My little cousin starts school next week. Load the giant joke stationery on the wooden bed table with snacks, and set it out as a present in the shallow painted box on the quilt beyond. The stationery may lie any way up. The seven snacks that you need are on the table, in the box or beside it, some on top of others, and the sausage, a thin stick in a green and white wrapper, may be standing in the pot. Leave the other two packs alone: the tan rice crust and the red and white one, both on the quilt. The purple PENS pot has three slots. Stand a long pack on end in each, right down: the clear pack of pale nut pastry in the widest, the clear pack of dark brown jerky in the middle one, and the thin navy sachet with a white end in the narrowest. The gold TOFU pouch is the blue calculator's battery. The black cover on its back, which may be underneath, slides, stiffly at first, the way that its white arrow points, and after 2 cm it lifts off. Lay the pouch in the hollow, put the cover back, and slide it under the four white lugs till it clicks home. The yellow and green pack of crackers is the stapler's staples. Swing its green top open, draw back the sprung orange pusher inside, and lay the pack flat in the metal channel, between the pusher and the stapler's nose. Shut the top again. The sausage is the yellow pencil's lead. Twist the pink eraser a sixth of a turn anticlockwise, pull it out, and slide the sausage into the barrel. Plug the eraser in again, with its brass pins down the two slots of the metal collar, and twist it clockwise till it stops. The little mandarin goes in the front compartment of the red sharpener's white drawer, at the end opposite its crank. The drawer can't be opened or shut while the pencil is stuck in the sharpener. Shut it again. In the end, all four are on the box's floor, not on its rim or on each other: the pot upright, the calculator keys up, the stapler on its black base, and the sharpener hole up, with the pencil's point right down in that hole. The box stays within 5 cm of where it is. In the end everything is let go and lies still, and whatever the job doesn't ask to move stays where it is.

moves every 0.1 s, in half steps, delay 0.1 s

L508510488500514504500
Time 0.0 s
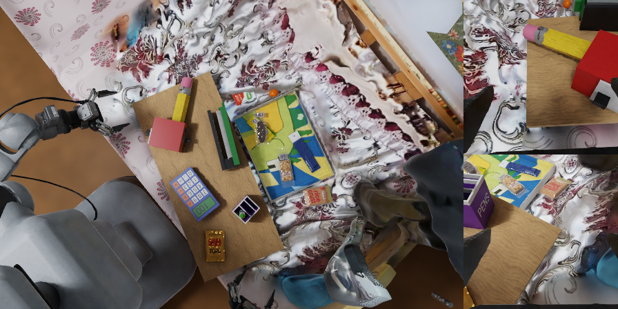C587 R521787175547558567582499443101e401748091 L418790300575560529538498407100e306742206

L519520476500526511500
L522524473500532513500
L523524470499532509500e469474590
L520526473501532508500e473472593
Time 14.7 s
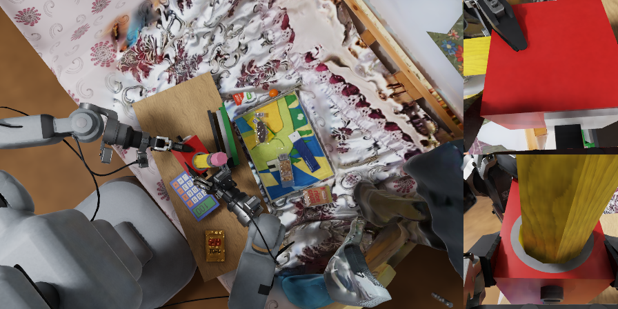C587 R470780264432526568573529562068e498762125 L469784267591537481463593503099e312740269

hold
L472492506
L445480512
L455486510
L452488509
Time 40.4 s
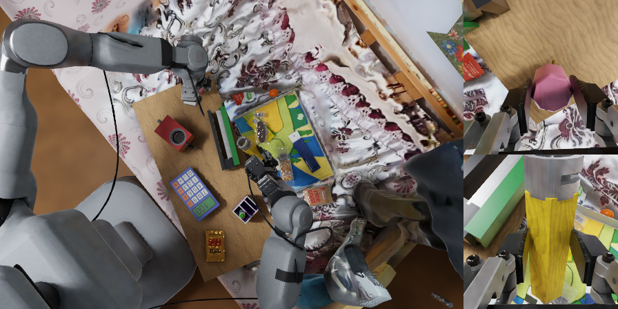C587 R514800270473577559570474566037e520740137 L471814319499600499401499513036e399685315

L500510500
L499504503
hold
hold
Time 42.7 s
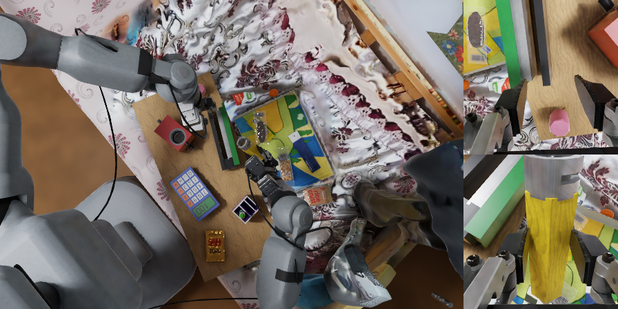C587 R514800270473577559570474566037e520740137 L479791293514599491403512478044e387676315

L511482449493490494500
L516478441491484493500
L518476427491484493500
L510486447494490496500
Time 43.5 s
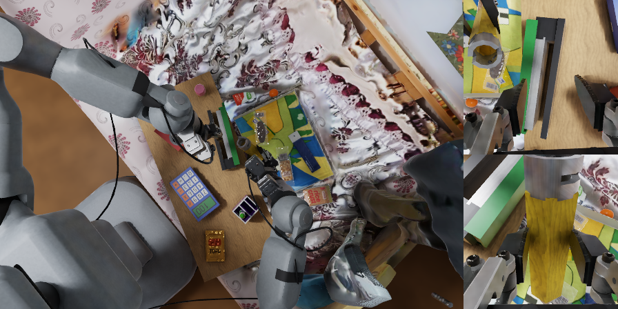C587 R514800270473577559570474566037e520740137 L486783271525596485412516455044e388677315

L509490450492490496500
L518488438489484493500e519492495
L516488422489486493500e529488491
L507494450495490498500
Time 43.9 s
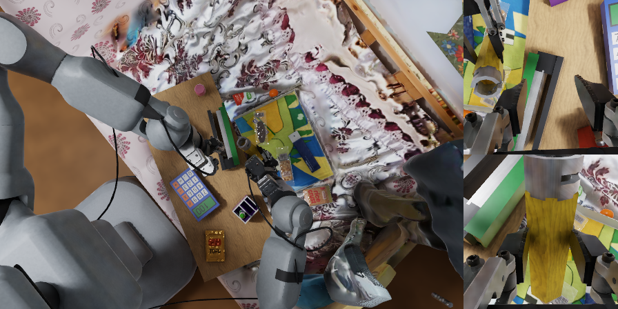C587 R514800270473577559570474566037e520740137 L489781259531593482418516445044e391676314

L511494449492490496500
L517496436489484493500e530500493
L516496422487484494500e537496491
L507498449493490498500
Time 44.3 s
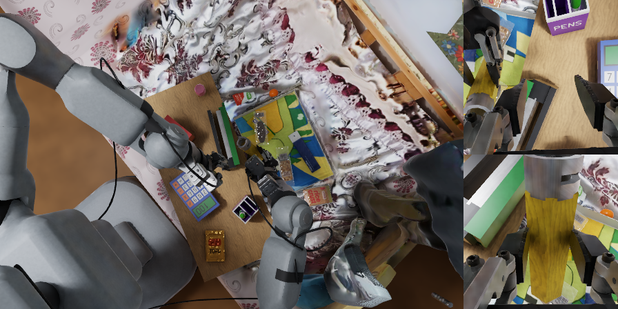C587 R514800270473577559570474566037e520740137 L492779248537591480426515435044e396677314

L508500448490488497500
L514502439487484494500e534500489
L509504433485486495500e541486485
L506504457492490496500
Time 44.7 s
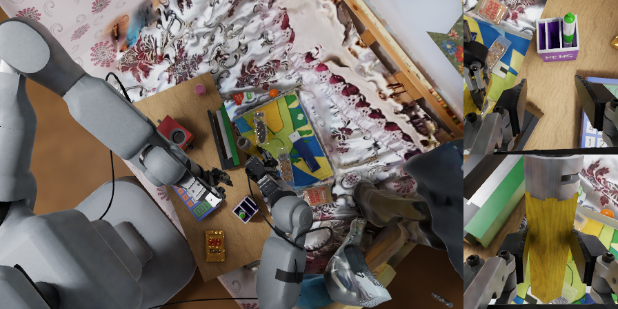C587 R514800270473577559570474566037e520740137 L495779236542588477434512426044e403677312

L505506466493492498500
L507506466491492499500e529482485
L505506468491492499500e531470480
L504506482497494497500
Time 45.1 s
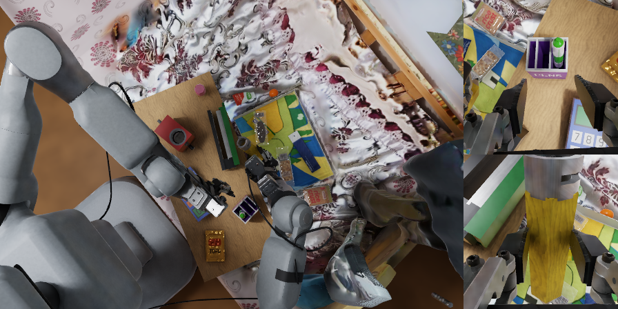C587 R514800270473577559570474566037e520740137 L497780229545585474440508420044e408676310

L501506485497494499500
L498504484496496500500e517482487
L502502482496498500500e518478485
L500504489497496499500
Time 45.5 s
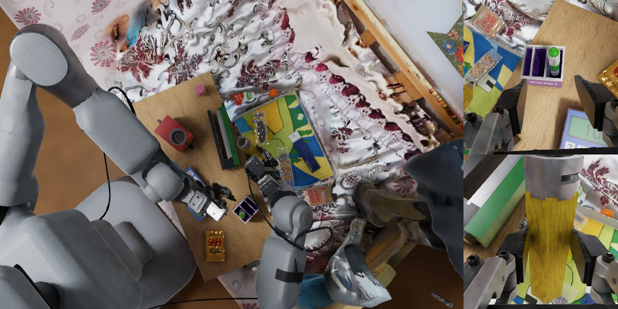C587 R514800270473577559570474566037e520740137 L498781225548584474443506418044e412673307

L504504488496496500500
L499504485496498501500e512496493
L501500491e510490492
hold
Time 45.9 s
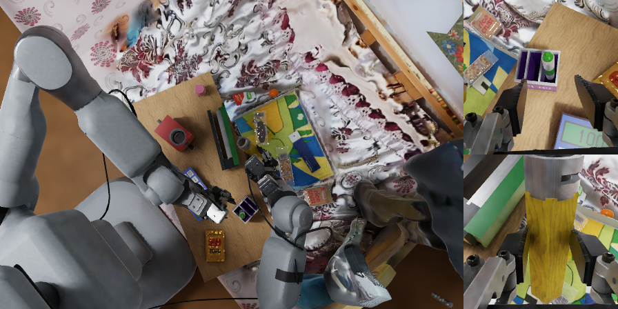C587 R514800270473577559570474566037e520740137 L498781223548583473445505417044e414672306

hold
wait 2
L516524490497498503500
L528542483494498507500
L523538487494498507500
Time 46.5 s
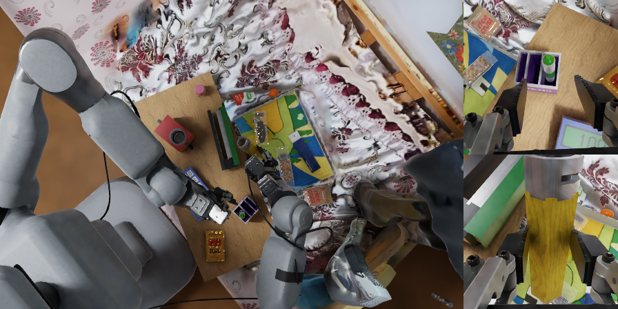C587 R514800270473577559570474566037e520740137 L500784222547584472445503416044e417673305

L519532495
L518530491
L514530491
L509518497
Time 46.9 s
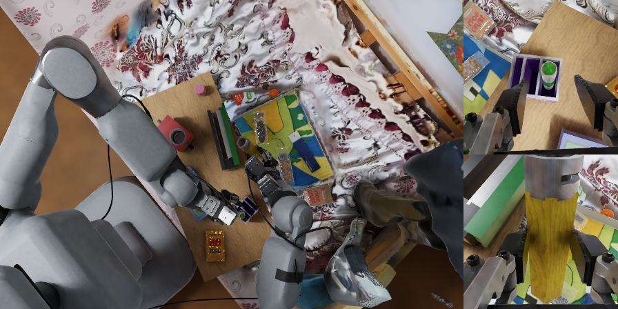C587 R514800270473577559570474566037e520740137 L504790220546584471446500416044e422678303

L508516497
L509516497
L509516495
L508514497
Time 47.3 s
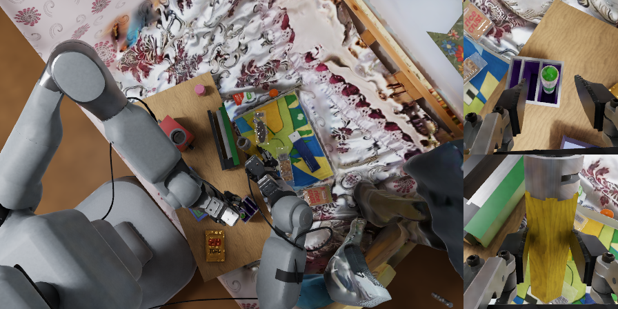C587 R514800270473577559570474566037e520740137 L506793219546584471446500416044e425680302

L508512497e501526504
L506514498e502528506
L507512495
L506508498
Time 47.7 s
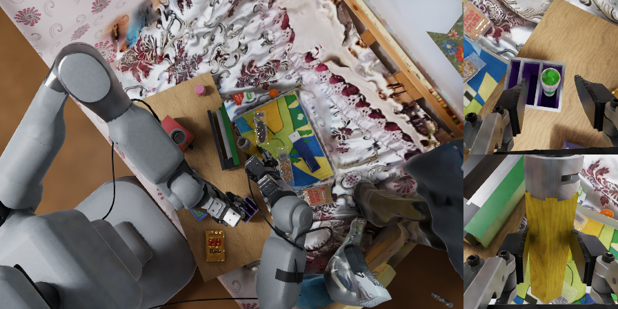C587 R514800270473577559570474566037e520740137 L507796218546584471446500416044e426684302

L504502499
hold
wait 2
L502500499500500500494
L502502499500500500494
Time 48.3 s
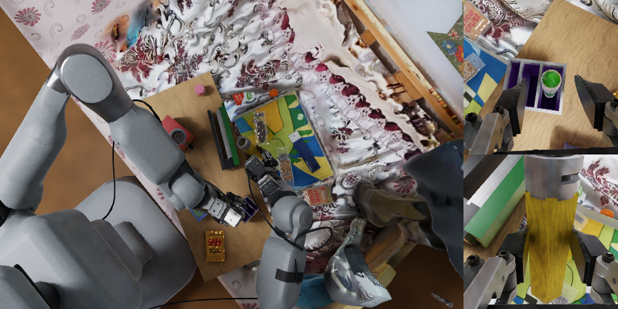C587 R514800270473577559570474566037e520740137 L507796218546584471446500416044e427685302

L500502500500500500488
L500500500500500500488
L500500500500500500488
L500500500500500500488
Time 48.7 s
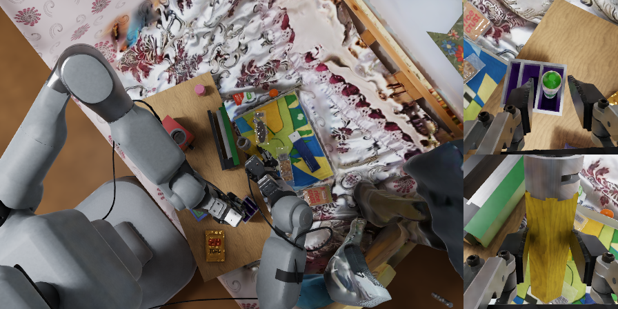C587 R514800270473577559570474566037e520740137 L507796218546584471446500416030e427685302

L500500500500500500488
L500500500500500500488
L500500500500500500489
L500500500500500500491
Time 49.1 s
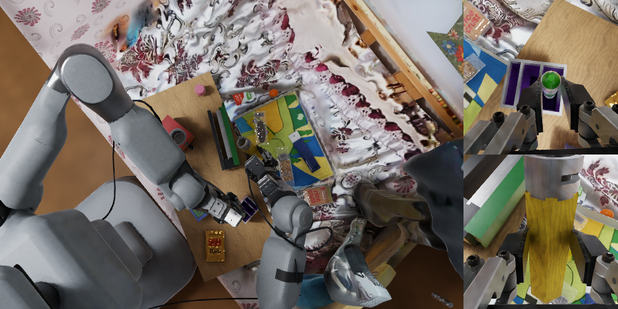C587 R514800270473577559570474566037e520740137 L507796218546584471446500416016e427685302

L500500500500500500492
L500500500500500500492
L500500500500500500495
L500500500500500500495
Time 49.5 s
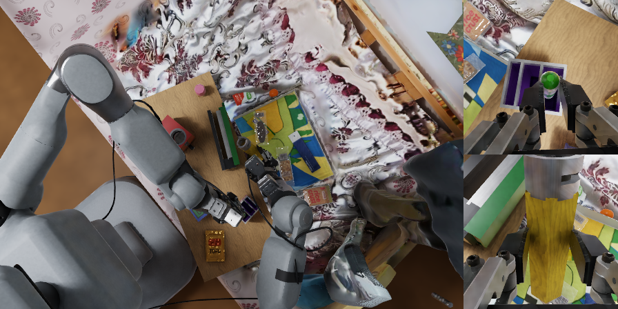C587 R514800270473577559570474566037e520740137 L507796218546584471446500416013e427685302

L500500500500500500504
hold
hold
hold
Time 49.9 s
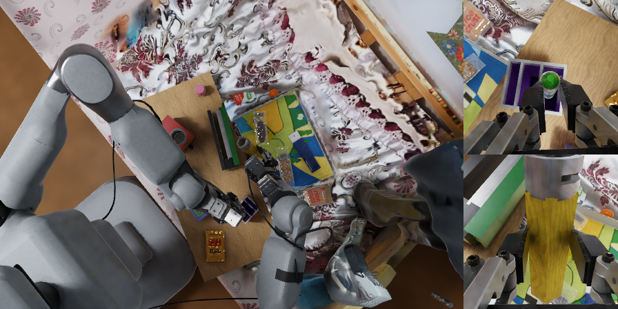C587 R514800270473577559570474566037e520740137 L507796218546584471446500416013e426684302

L500472500
L499444498
L502426495
L502428493
L500428494
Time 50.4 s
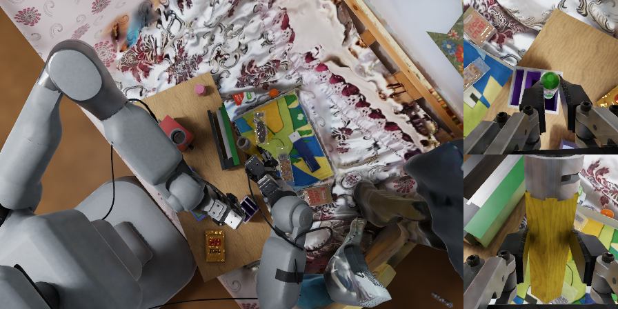C587 R514800270473577559570474566037e520740137 L507786218545584471446500416013e424678303

L500428496
L493428511498498494500e460444502
L488430526495496491500e440446511
L477452549492492490500
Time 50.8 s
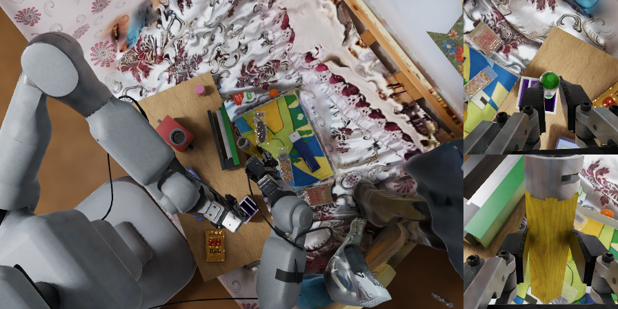C587 R514800270473577559570474566037e520740137 L507772218548583470447500415013e417670304

L473468559491490486500
L465478562490490489500
L474488533493496494500
L479490535495496493500
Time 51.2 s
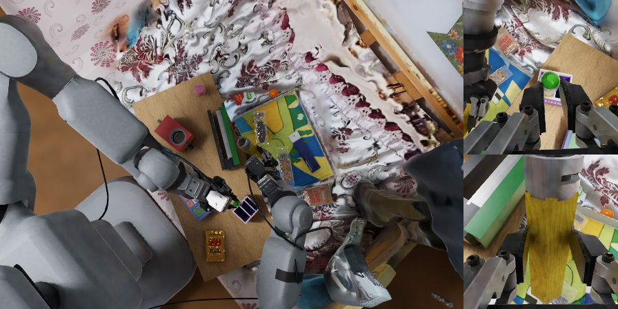C587 R514800270473577559570474566037e520740137 L503765230557576469453499412013e399669310

L473486548492494490500e418508520
L469484567490490489500
L478492538494496496500
L478494538494496496500
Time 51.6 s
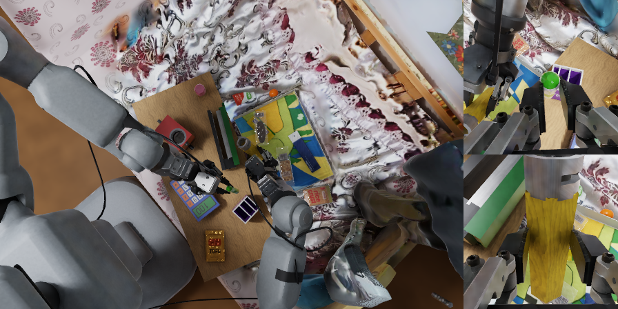C587 R514800270473577559570474566037e520740137 L498762240563570467456497410013e383672314

L474490552492494490500
L470492569490490489500
L480496537492496495500
L480498539492496495500
